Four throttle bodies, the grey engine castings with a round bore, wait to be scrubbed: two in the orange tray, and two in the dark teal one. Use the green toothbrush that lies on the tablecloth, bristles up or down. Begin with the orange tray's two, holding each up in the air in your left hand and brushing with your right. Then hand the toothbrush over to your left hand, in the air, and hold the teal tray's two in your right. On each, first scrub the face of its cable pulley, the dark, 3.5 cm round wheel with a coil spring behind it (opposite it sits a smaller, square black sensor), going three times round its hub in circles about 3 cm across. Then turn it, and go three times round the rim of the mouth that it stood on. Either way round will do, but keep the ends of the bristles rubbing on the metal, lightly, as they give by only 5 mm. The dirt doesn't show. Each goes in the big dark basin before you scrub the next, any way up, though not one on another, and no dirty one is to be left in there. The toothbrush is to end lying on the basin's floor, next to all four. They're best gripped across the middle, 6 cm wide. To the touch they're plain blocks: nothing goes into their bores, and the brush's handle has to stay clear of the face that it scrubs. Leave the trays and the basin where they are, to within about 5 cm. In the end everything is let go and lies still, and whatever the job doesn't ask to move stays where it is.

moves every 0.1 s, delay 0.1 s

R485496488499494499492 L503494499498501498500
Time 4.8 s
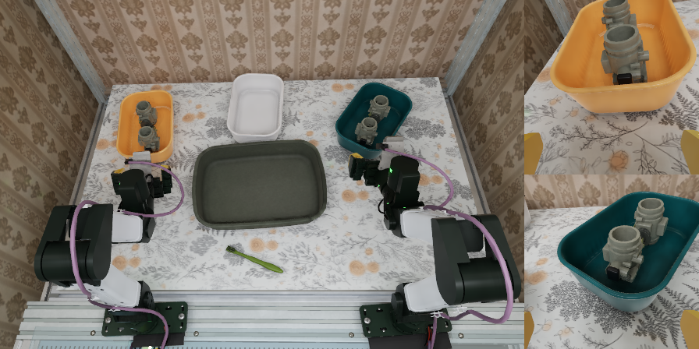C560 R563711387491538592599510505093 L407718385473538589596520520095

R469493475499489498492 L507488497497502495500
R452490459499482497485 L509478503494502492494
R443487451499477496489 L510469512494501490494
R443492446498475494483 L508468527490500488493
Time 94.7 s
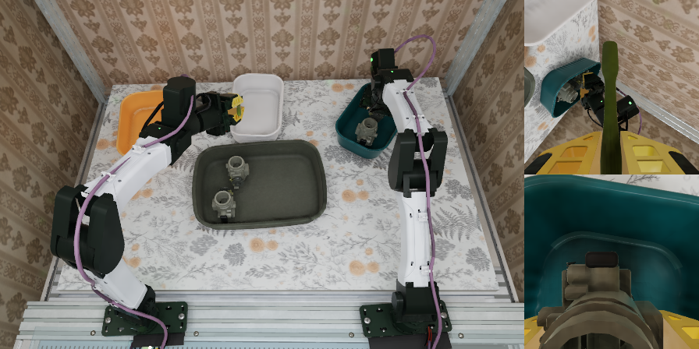C560 R578721439520588543590501456059 L476678404566539564495417556012

R477404486516504505490 L498504493520511514490
R469421482513504507490 L498508489525515517490
R465438478509504509490 L498511485529517520490
R465448475507505510490 L500510484531519521490
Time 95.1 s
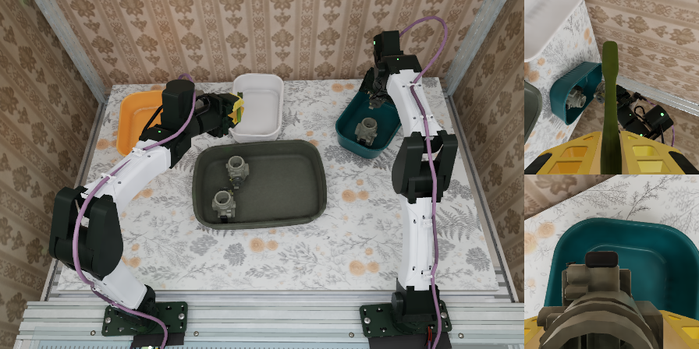C560 R571705435517585549588509454059 L477679403568536564514408536012

R466450475507506510490 L498508485533519522490
R468449475508506510490 L498505485535519522490
R468448476508506510490 L498506484536519521490
R468449476508506510490 L498507484536519521490
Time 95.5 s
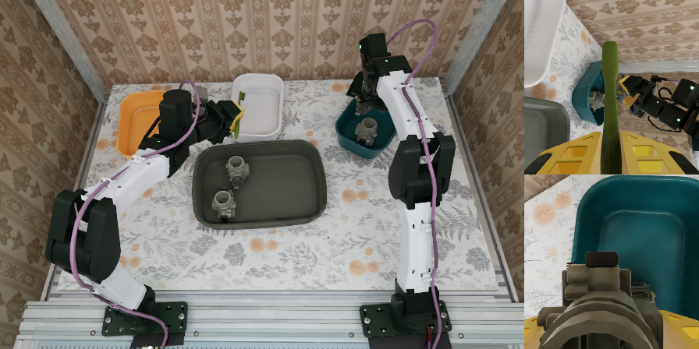C560 R562703427512588545586513450059 L477679400572530563538407502012

R467454477508507510490 L499508484536519521490
R467460475507507510490 L499507484536519521490
R467463475506507510490 L499507482536519521490
R467464475505506511490 L498507481536519521490
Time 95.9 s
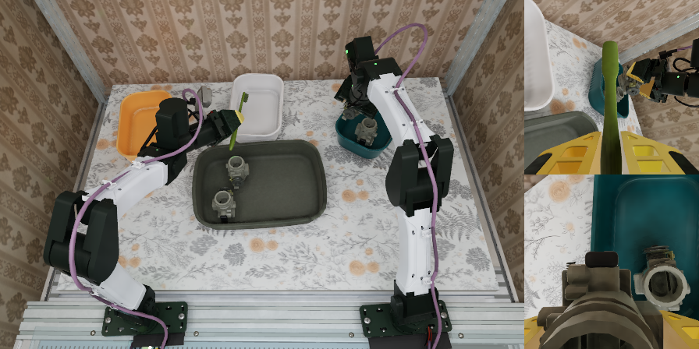C560 R551702420507590542582519446059 L477680396577525559554426461012

R467463476506507511490 L498508481537519521490
R468463475506507511490 L498510481537519520490
R467462474506507511490 L498511480536519520490
R467462475506507511490 L498511479536519520490
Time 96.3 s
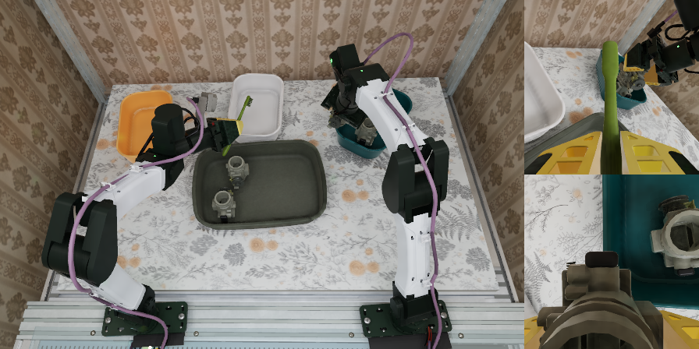C560 R542703413503592539578522442059 L477681393581521554557452433012

R467462475507506512490 L498511479536519519490
R468462475507506512490 L498512478537519519490
R468462476507507512490 L498514477537519518490
R467460479508507513490 L498515477536519518490
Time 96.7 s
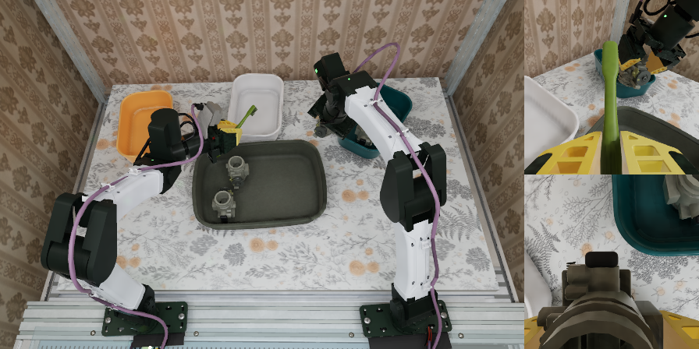C560 R533703405498593537574526438059 L477682388586519548550491414012

R466461479508507513490 L498515477536519518490
R466463478507507513490 L498515477536519517490
R466464479507507514490 L498517476536518517490
R466466479507507514490 L499519476536518516490
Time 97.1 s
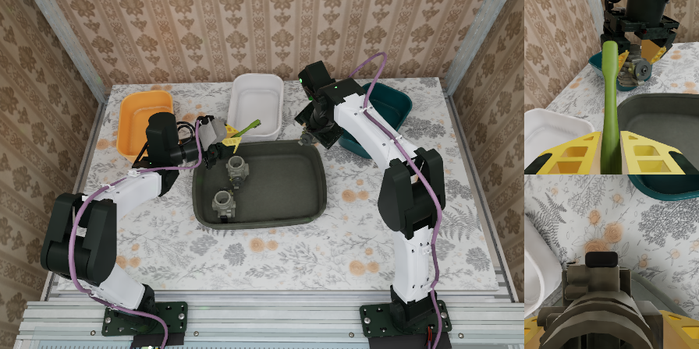C560 R522702397492594534569530434059 L477685383590518540531537413012

R466468479507507514490 L499520476536518516490
R465470479507507514490 L499520477536517516490
R465472479506506514490 L499522477535517515490
R465473480506507514490 L499524477534517515490
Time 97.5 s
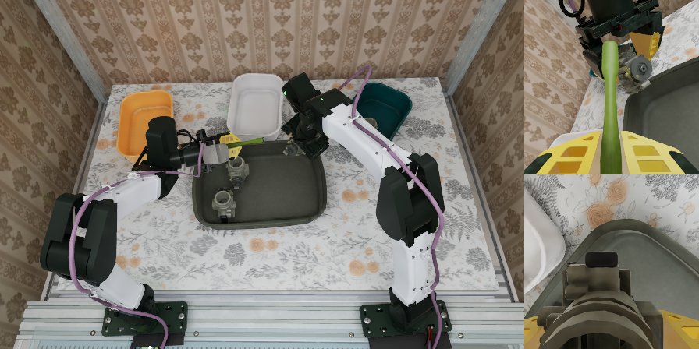C560 R514704390488594532565532431059 L478687379592518534513569429012

R469473483506506513490 L501522480531516513490
R472473485506506512490 L503521483528515511490
R479470490507505511490 L508520488520512508490
R485468495507505510490 L512519493514510505490
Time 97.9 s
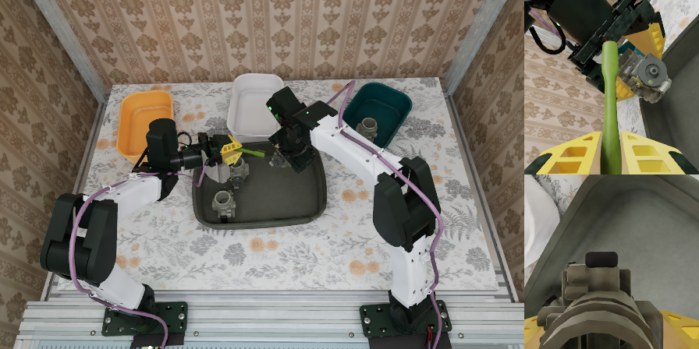C560 R506707384485594530561532428059 L478688376594517530497591458012

R491466499508504509490 L512517497507507503490
R494464501508503508490 L513516499503506501490
R494465500508502507490 L509512499500505500490
R494465500508501507490 L505511499498504500490
